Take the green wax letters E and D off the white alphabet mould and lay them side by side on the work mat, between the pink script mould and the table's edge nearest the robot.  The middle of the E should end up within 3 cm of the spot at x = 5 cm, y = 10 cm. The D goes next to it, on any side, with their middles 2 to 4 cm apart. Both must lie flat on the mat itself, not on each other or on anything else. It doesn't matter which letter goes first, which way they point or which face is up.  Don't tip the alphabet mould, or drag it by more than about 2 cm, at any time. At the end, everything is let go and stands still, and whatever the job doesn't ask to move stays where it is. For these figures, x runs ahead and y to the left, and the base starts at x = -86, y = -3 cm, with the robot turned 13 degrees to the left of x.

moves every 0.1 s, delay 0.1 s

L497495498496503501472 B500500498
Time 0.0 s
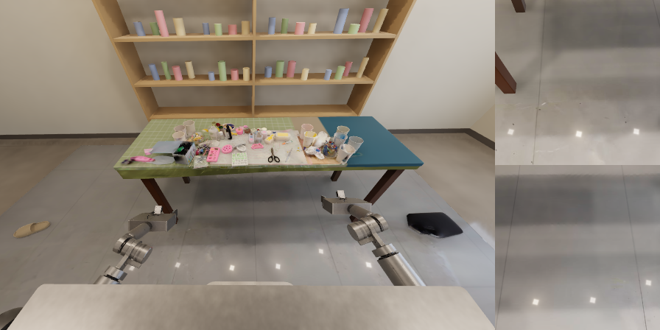C544 R599672369499565576600501500082e605636252 L401684359500565576600502498082e393639241 E500543

L489490495493505503472
L480475492488510505486
L475466487481513507500
L466453485478517509500
L463446484476519509500
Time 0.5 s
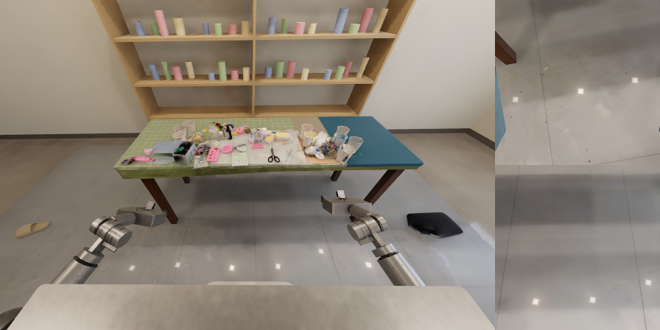C544 R599672369499566576600501500082e605636252 L395674353507582556598506479056e374631253 E500543

L462446486476519511500
L466451487476519510500
L471459490478517509500
L476466493481515508500
L484477495486510505500
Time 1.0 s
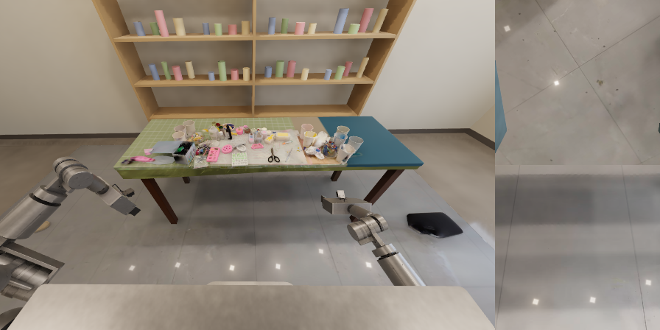C544 R599672369499566576600501500082e605636252 L379651344504599512582503443056e354605281 E500543

L489485498491506504500
L493493498496502502500
L496497500
L497499499
L497499499
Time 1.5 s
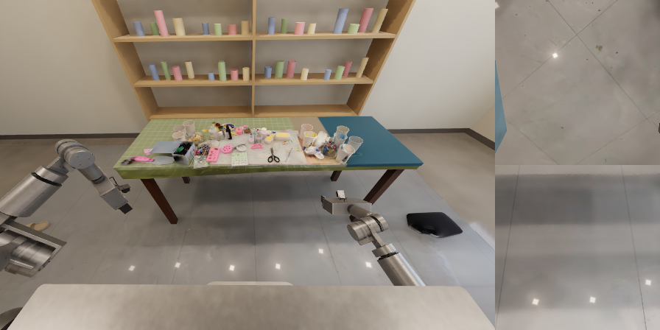C544 R599672369499566576600501500082e605636252 L376646343500600501576500435056e355597289 E500543

L497499500
L497499499
L498499500
hold
B505499496
B509497492
B514495489
B517494487
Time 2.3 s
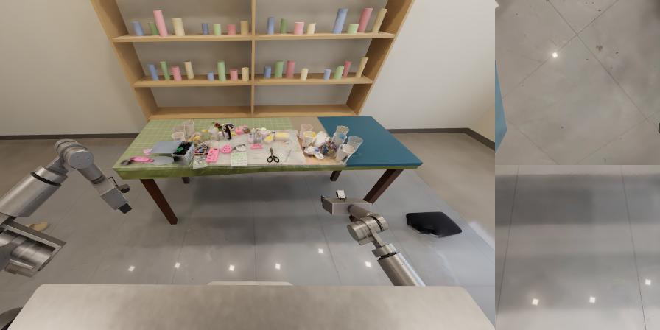C544 R599672369499566576600501500082e605636252 L376646344500600501576500436056e355597290 E500543

B518493486
B518493486
B518493486
B518493486
B519493486
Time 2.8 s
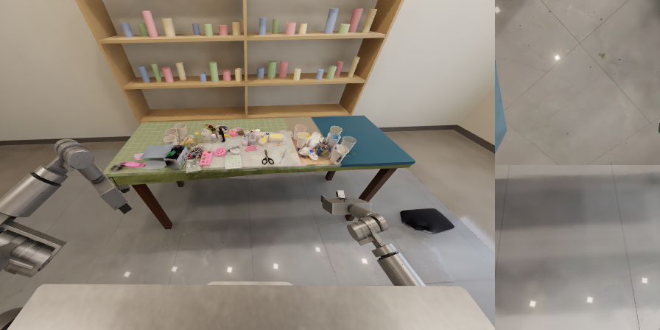C544 R600668369498566576600501502082e609632252 L378642339500600500578500437056e358593284 E500543

B519493486
B519493486
B518493486
B518493486
B518493486
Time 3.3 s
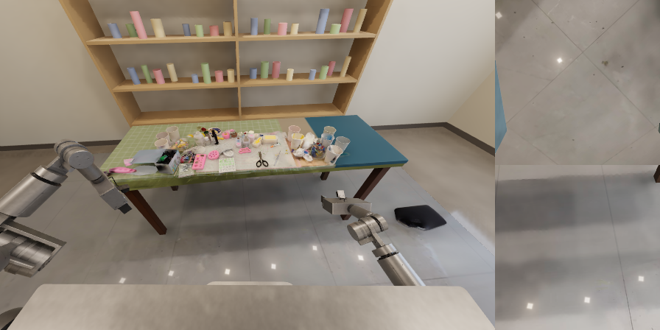C544 R599671367499566576600501500082e605635250 L376645342500600500576500436056e354596287 E500543

B518493486
B519493486
B519493486
B519493486
B518493486
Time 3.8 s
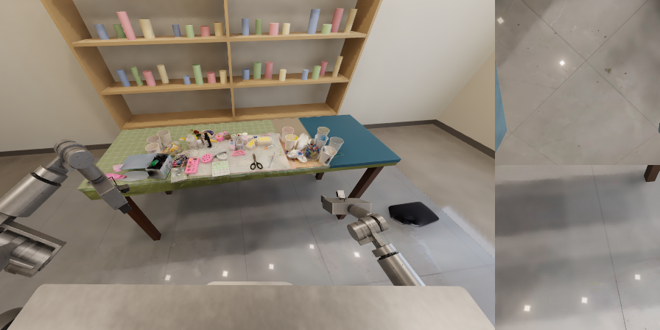C544 R599670365500566576600501499082e604634248 L376643342500600500576500435056e354594288 E500543

B518493486
B518493486
B518493486
B519493486
B519493486
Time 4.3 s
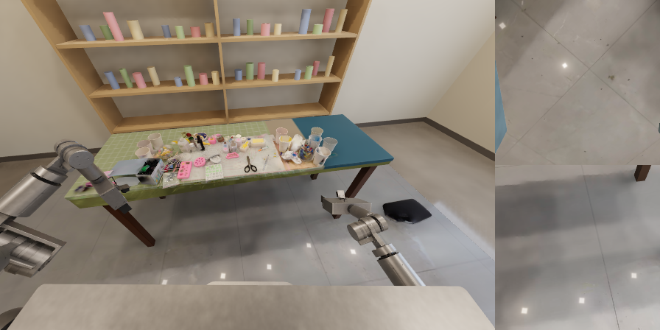C544 R598669371499566576600501500082e604633253 L375642346500600500576500436056e354593291 E500543

B519493486
B519493486
B518493486
B518493486
B518493486
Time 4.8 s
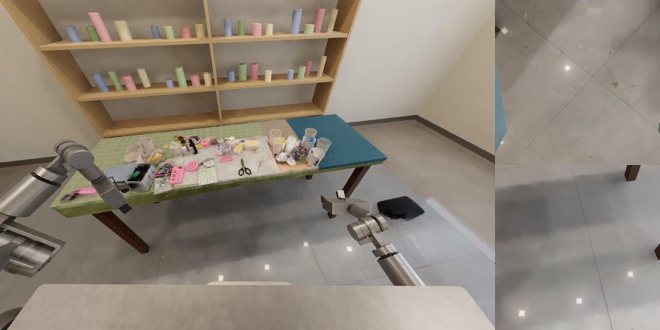C545 R602672366500566576600501499082e607636248 L379646343500600500576500435056e357597289 E500543

B518493486
B519493486
B519493486
B519493486
B519494486
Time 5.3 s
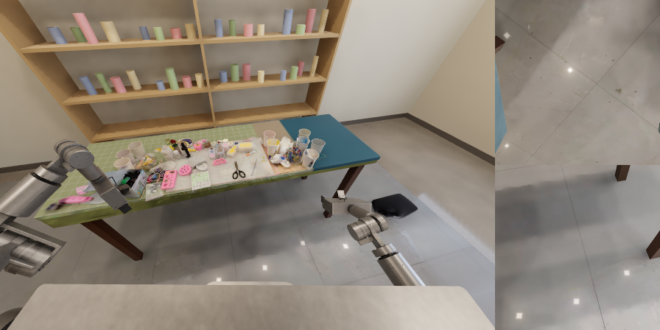C544 R600670368498566576600501501082e607635251 L377644341500600500577500436056e356595286 E500543

B518494486
B518494486
B518493486
B518493486
B519493486
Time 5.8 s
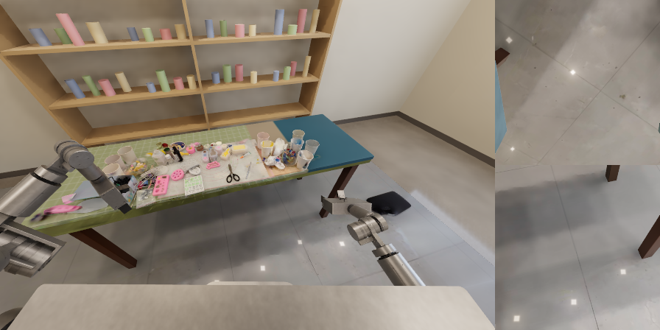C544 R595673366499566576600501500082e601637249 L372646341500600500576500436056e350597287 E500543

B519493486
B519493486
B519493486
B519493486
B519493486
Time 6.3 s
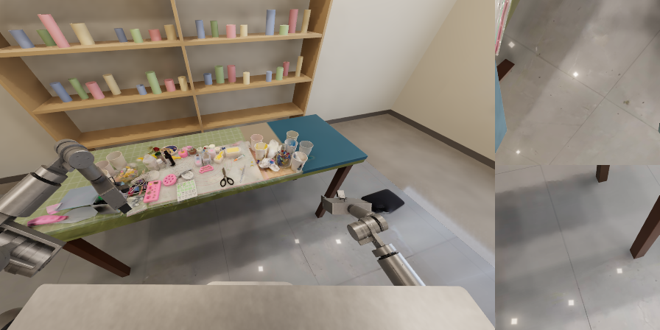C543 R602669368499566576600501500082e608633251 L379643343500600500577500436056e358594288 E500543

B518494486
B518494486
B518494486
B518493486
B519493486
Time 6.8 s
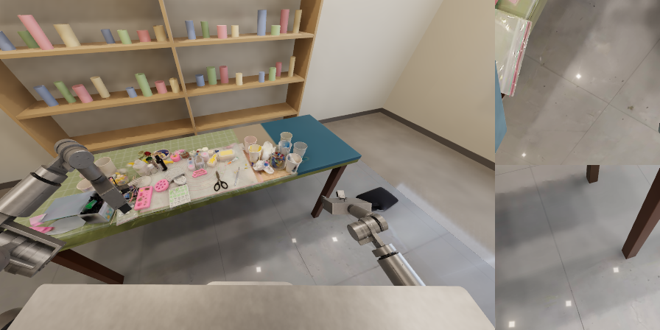C543 R602668371499566576600501501082e608632254 L379642344500600500577500436056e358593289 E500543

B519493486
B519493486
B519493486
B519493486
B519494486
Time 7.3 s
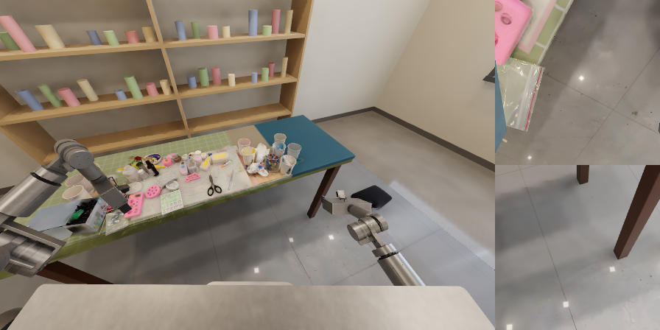C544 R597669365500566576600501499082e602633248 L374643342500600500576500435056e352594287 E500543

B518494486
B518494486
B518493486
B519493486
B519493486
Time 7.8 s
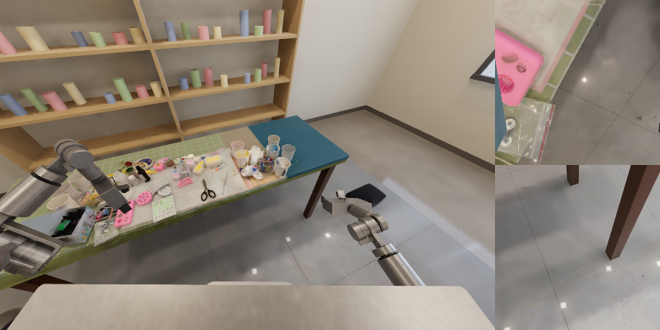C544 R598671367498566576600501502082e606635250 L376645338500600500578500437056e355596283 E500543

B519493486
B519494486
B519494486
B519494486
B518494486
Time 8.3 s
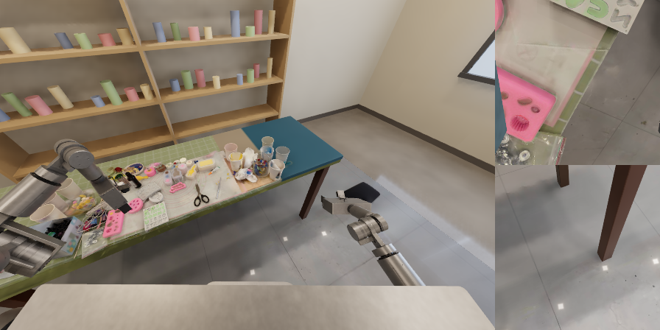C544 R599672365500566576600501500082e604636248 L376645342500600500576500435056e354596287 E500543

B518493486
B518493486
B519493486
B519494486
B519494486
